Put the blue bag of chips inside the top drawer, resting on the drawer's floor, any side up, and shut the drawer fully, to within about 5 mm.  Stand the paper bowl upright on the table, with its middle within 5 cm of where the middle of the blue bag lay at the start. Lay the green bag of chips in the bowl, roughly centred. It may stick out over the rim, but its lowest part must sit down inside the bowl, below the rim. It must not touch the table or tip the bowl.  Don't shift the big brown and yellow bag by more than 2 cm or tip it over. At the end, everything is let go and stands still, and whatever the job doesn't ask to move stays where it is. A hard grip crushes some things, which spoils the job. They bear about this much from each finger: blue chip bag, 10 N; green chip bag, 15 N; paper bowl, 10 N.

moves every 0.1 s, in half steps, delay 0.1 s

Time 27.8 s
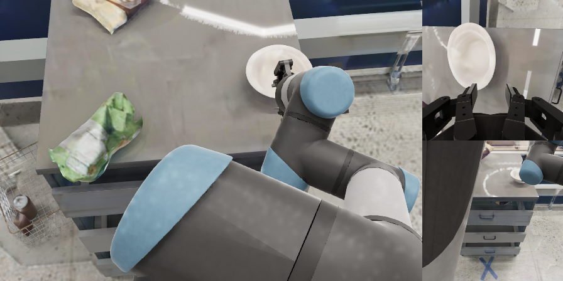C560 R533710394488583555516556419048

R368478467498472498531
R368476467498472498519
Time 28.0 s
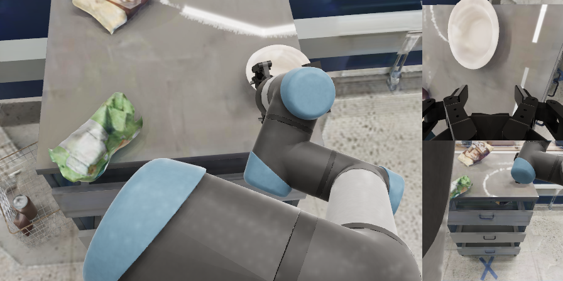C560 R522708391484583553524555420073

R367478465498472498506
R366480467498470498500
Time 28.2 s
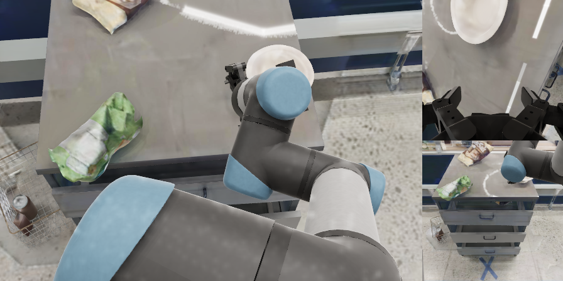C560 R510707388480584551531554422085

R366486467498470500500
R366492467498470500500
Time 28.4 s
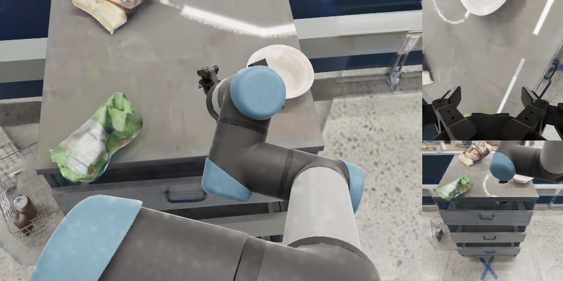C560 R498705385476585548539553425085

R367500465498472498500
R368506465498472498500
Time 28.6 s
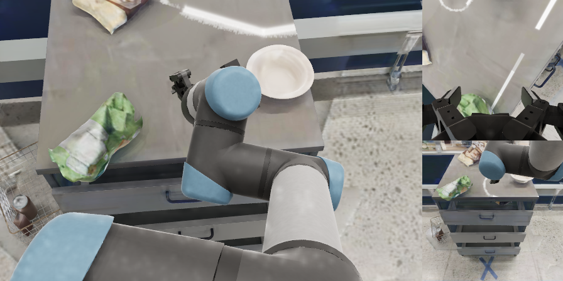C560 R486705381472585544546553428085

R368514465498472498500
R370520467498472500500
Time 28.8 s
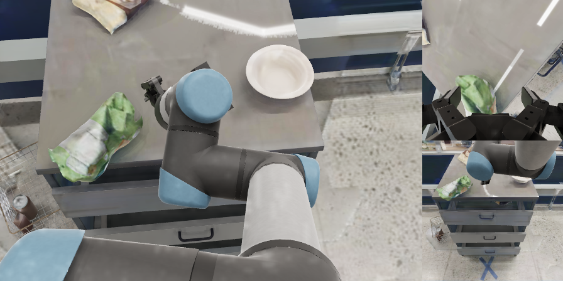C560 R473706378469586541552552432085

R384522470496476498500
R402520474498478498500
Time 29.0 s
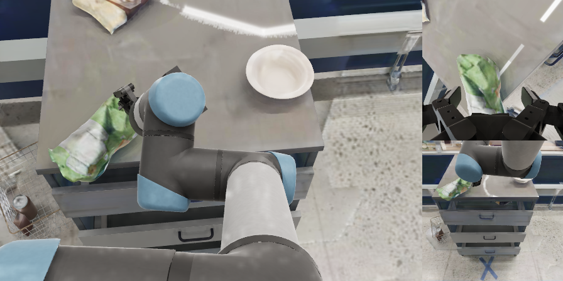C560 R462708375466586538558551437085

R435512484498486498500
R457508490500490500500
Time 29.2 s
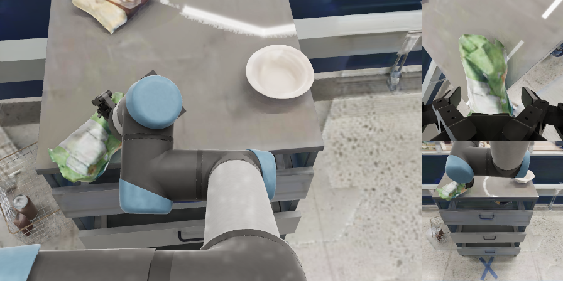C560 R453710373464587535562550440085

R482502498
R492502499
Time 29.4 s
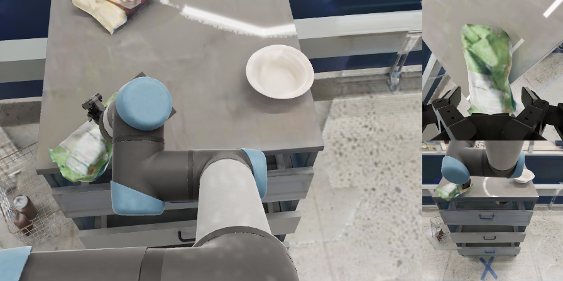C560 R450710372463587533564550441085

hold
hold
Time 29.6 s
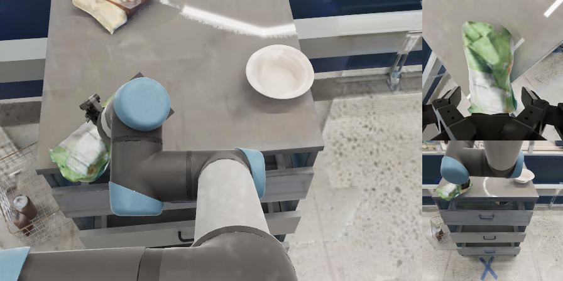C560 R450710372463587533564550442085

R496510504
R493518507
R487540513
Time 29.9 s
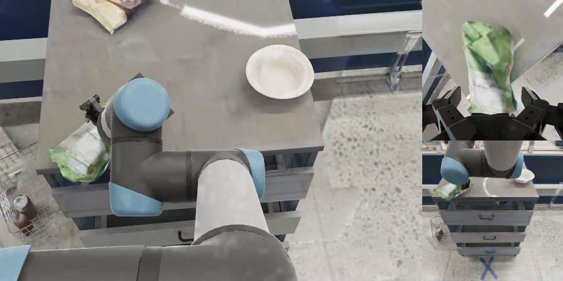C560 R449711372463587533564550442085

R483556517
R476556520500502500500
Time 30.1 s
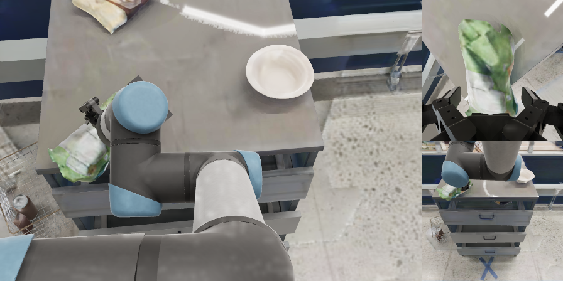C560 R448715373463587533564550442085

R476542522
R476528524
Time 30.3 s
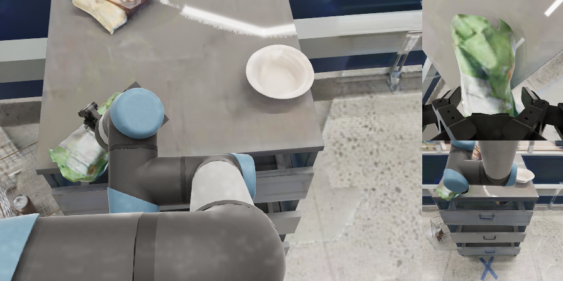C560 R446720374463587533564550441085

R476524524
R480520520
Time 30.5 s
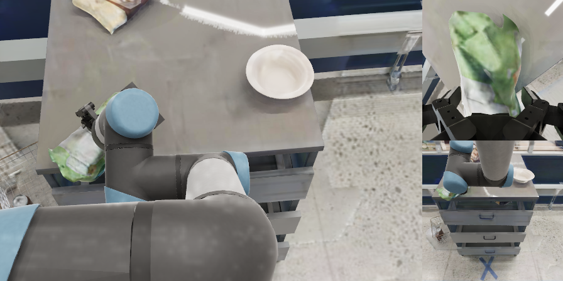C560 R444723376463587533564550441085

R487518515
R495508508500500500491
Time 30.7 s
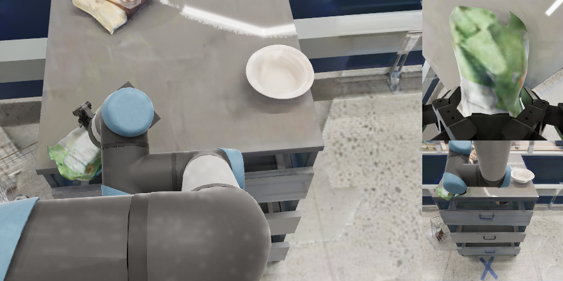C560 R442725378463587533564550441085

R498500506500500500491
R500494504502500500491
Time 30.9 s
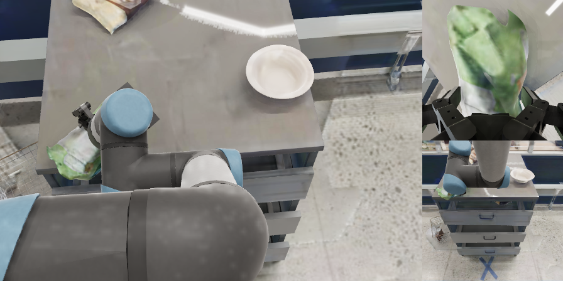C560 R442726378463587533564549441081

R500494504
R500482502
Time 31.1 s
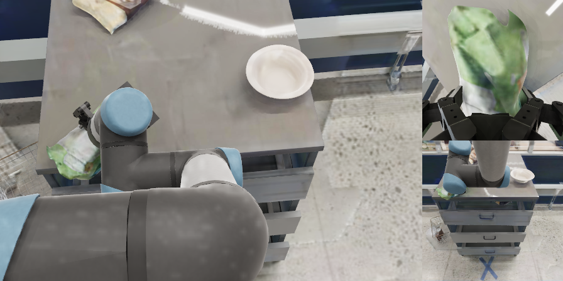C560 R441726378463587533564550441076

R500468502
R509438507
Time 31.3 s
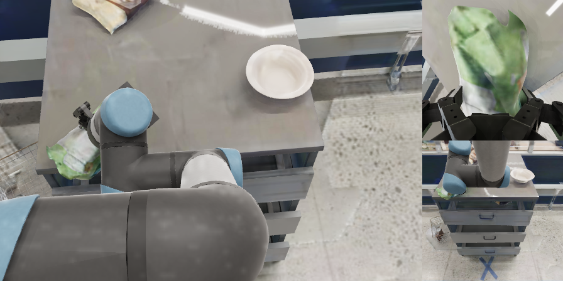C560 R441725378463587533564550441076

R519418512
R521422514
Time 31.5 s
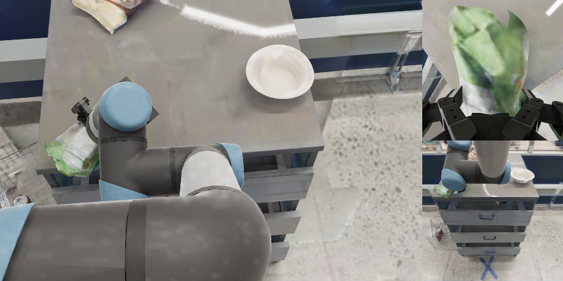C560 R442720378463587533564549441076

R517442511
R509470509
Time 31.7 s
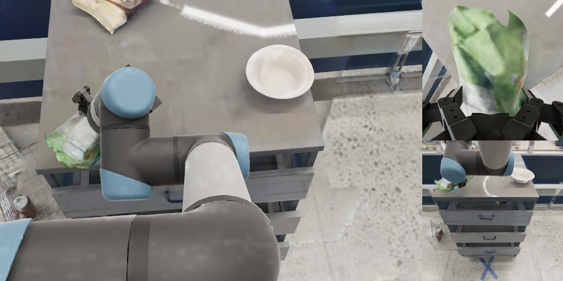C560 R444713379463587533564549441076

R505482506
R502490504
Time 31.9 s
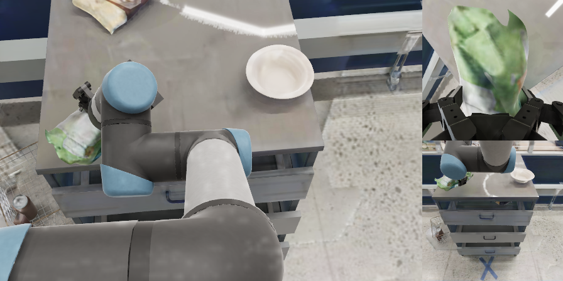C560 R445712379463587533564550441076

R502490504
R502492504
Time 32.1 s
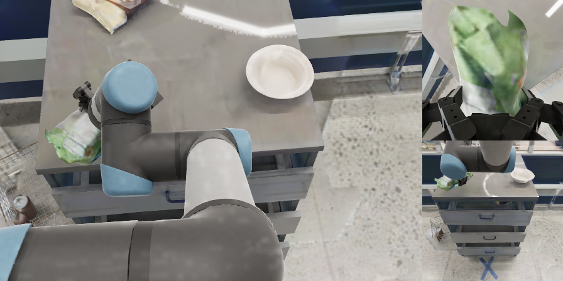C560 R445711380463587533564550441076

R502494504
R502496502
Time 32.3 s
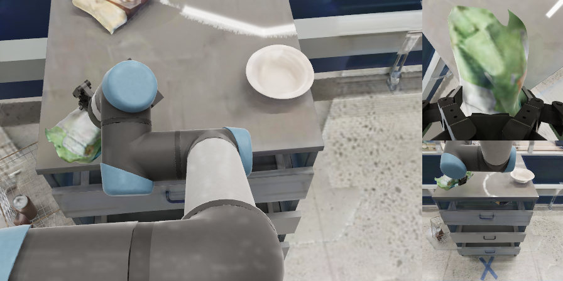C560 R445711380463587534564550441076

hold
hold
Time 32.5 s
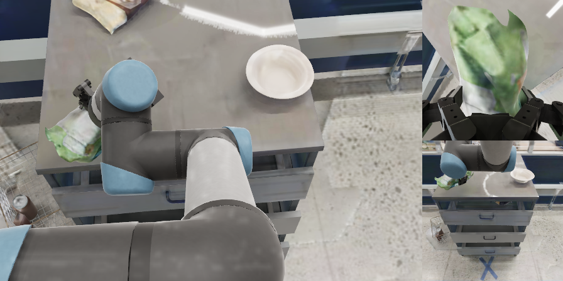C560 R445710380463587534564550441076

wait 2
R512498505
R523496510
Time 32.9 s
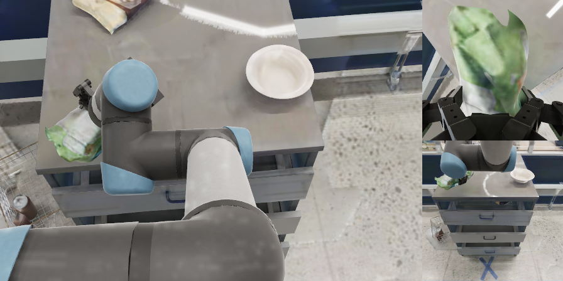C560 R445710380463587534564550442076

R554492523
R576488530
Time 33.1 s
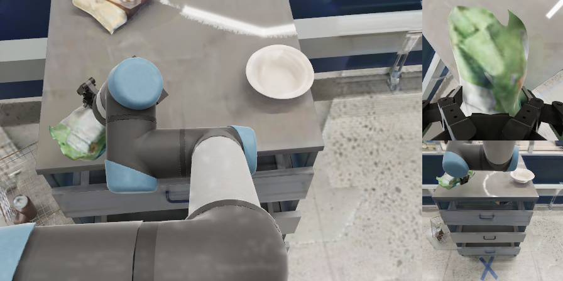C560 R448710381463587534564550442076

R607482545
R620478550
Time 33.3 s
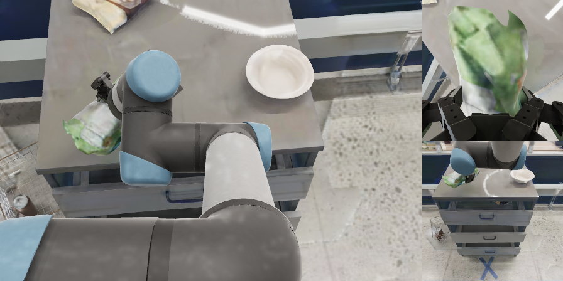C560 R455709384463587534564550441076

R632478555
R630482553
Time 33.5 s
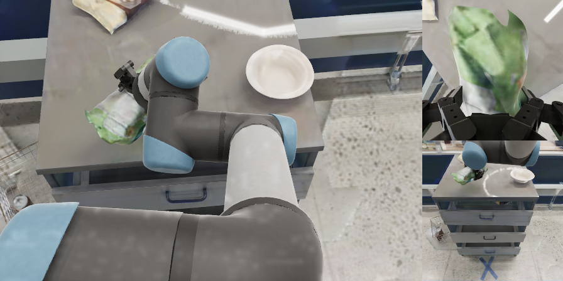C560 R467706389463587534564550442076

R632488555
R632492555
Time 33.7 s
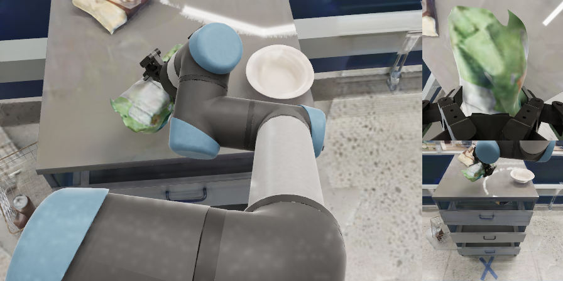C560 R479704394463586534564550442076

R632498555
R632502553
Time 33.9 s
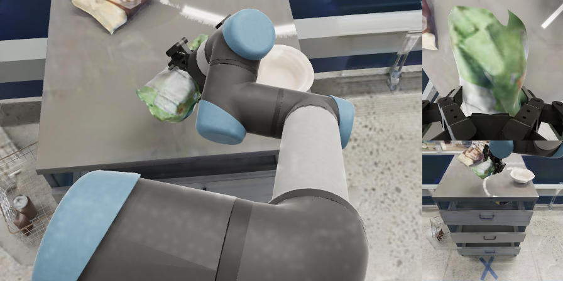C560 R491703399463586534564550442076

R632508553
R632510553
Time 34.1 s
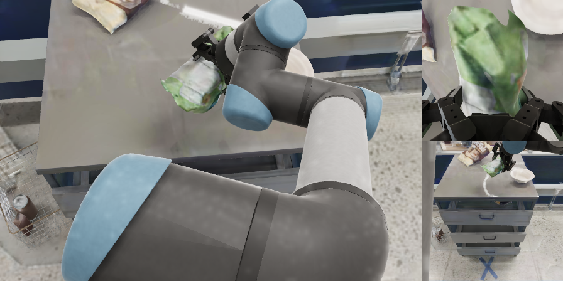C560 R503702404463586534564550442076

R630512555
R630514555
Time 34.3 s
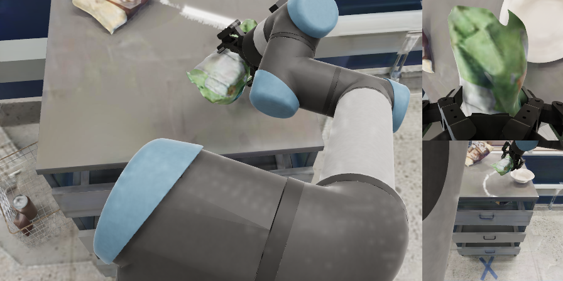C560 R515703409463586534564550442076

R614518548
R599518540
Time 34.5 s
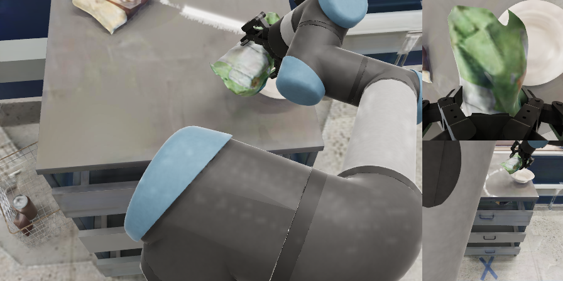C560 R527703414463586534564550442076

R564536525
R541554515
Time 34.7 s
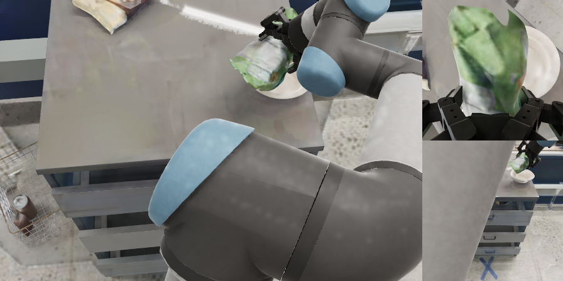C560 R536704418463586535564550442076

R514566505
R506562502
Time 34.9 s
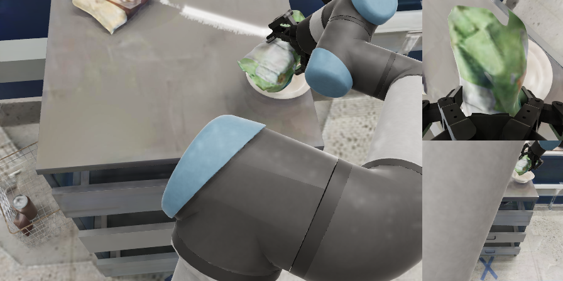C560 R539708419463586534564550442076

R500550500
R498544498
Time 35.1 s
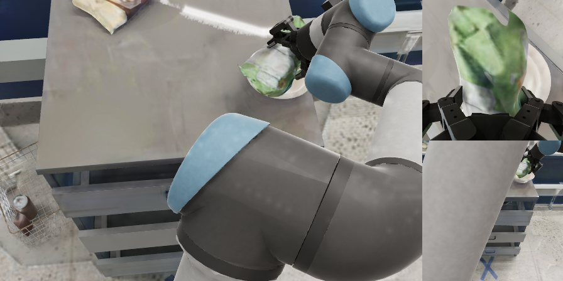C560 R539713419463586534564550442076

R498528498498500502509
R498520498498500502509
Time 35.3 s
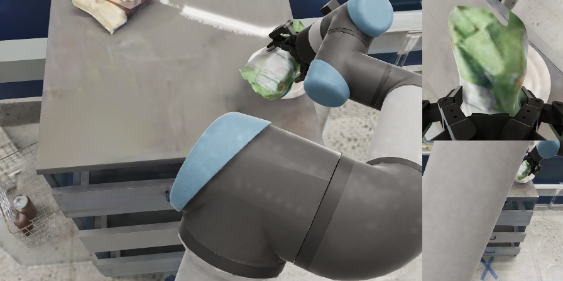C560 R539715419463586535564550442076

R498512498498500502509
R498512498
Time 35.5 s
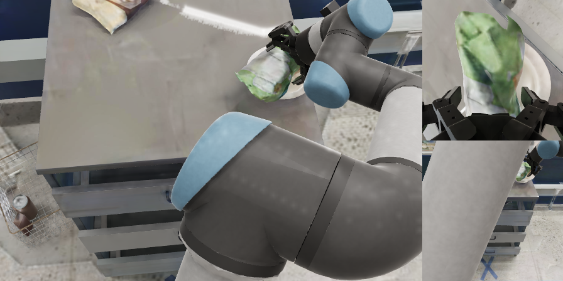C560 R539716419463586534564550442084

R498512498
R500510498
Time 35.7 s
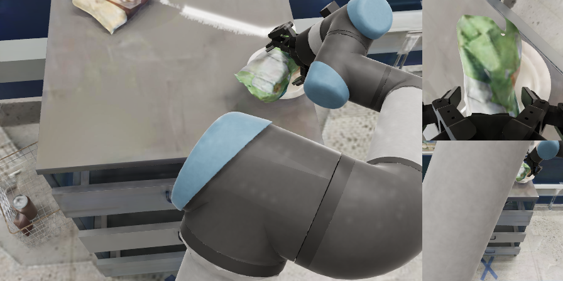C560 R539716419463586534564550442085

R500506500
hold
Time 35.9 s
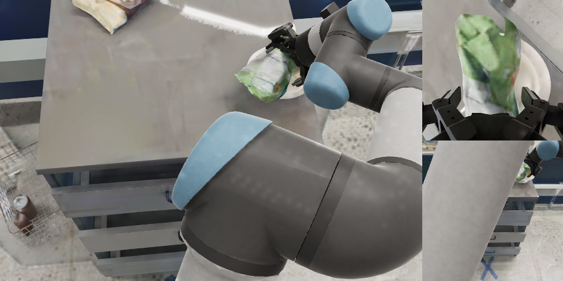C560 R539717419463586534564550441085

hold
hold
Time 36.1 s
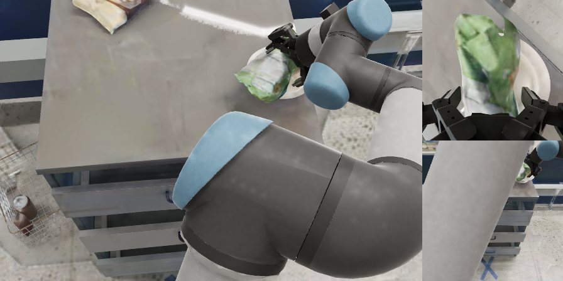C560 R539717419463586534564550441085

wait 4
R504492494
R509484491
R517468483
R522458482
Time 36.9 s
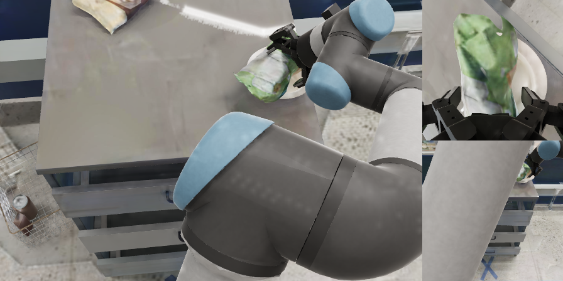C560 R540716418463586533563550441085

R526440476
R528432476
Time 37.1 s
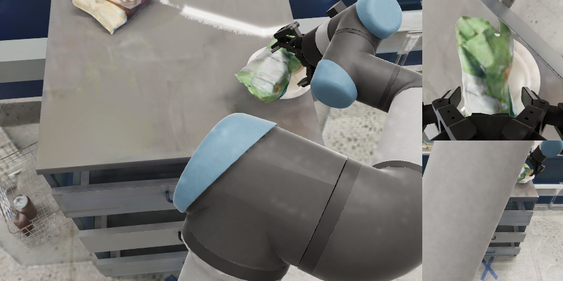C560 R542713416462587533563550441085

R533408469
R537394465
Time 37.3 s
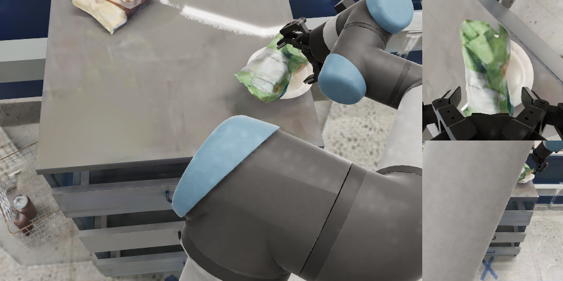C560 R544707414462587533563550441085

R537392467
R534404473
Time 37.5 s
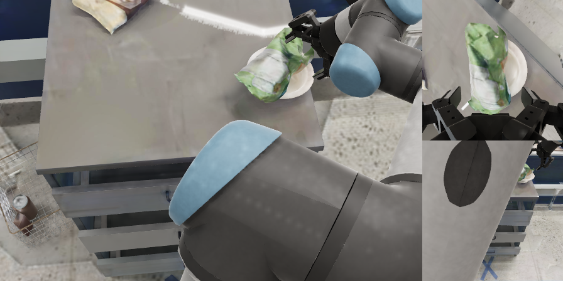C560 R548698411462587533563550441085

R524430482
R517448487
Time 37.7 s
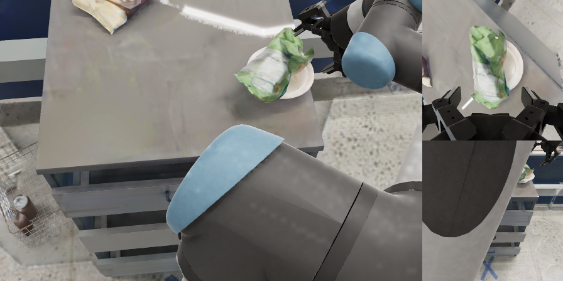C560 R550691409462587533563550441085

R508472495
R506482499
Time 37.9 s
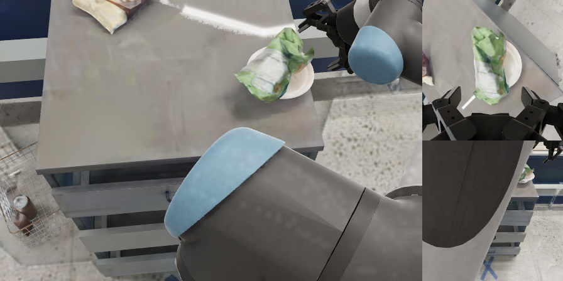C560 R551688408462587533563550441085

R502488500
R502488500
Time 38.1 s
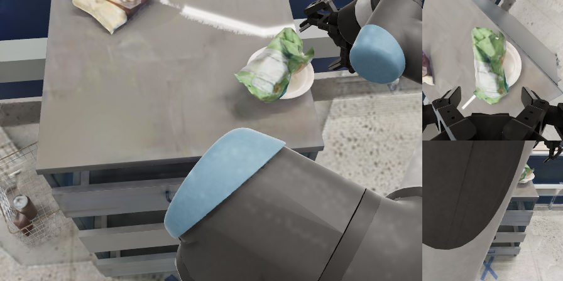C560 R552687407462587533563550441085

R502490500
R502496500
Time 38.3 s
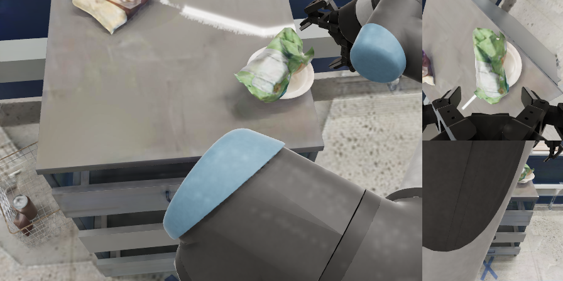C560 R552687407463586533563550441085

hold
hold
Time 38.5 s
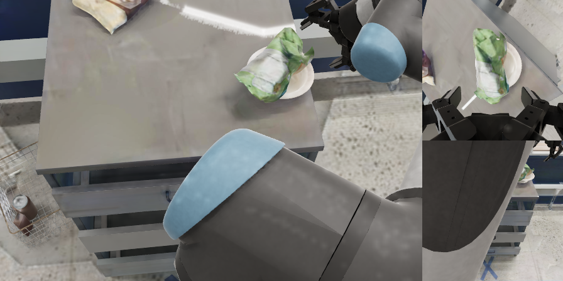C560 R552686407463586534564550441085

hold
hold
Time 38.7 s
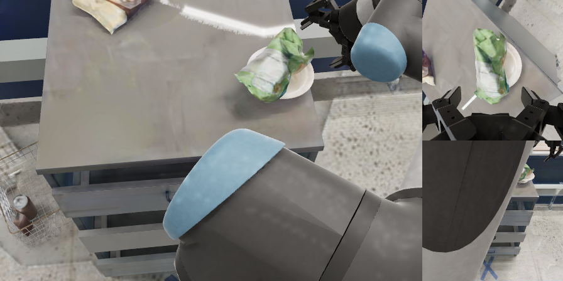C560 R552686408463586534564550441085

hold
hold
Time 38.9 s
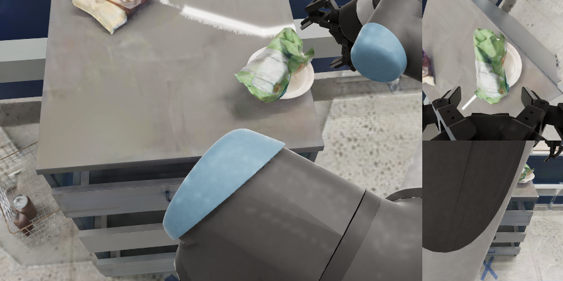C560 R552686408463586534564550441085

hold
hold
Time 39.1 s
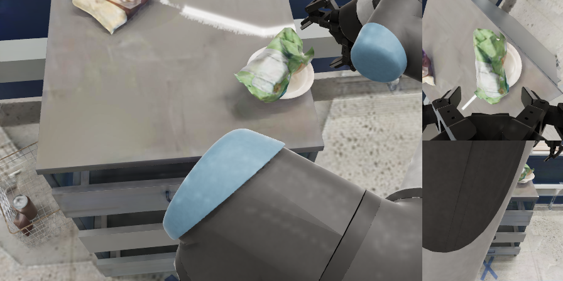C560 R552686407463586534564550441085

hold
hold
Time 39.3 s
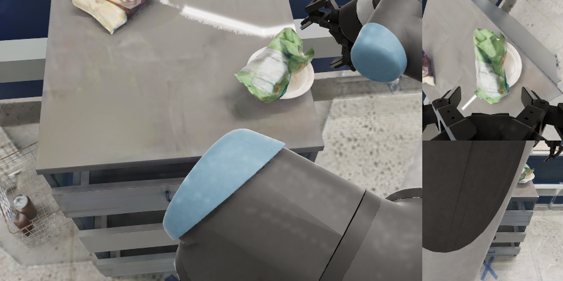C560 R552686407463586534564550441085

hold
hold
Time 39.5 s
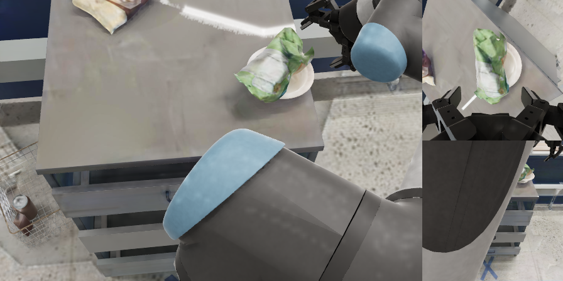C560 R552686408463586534564550441085

done
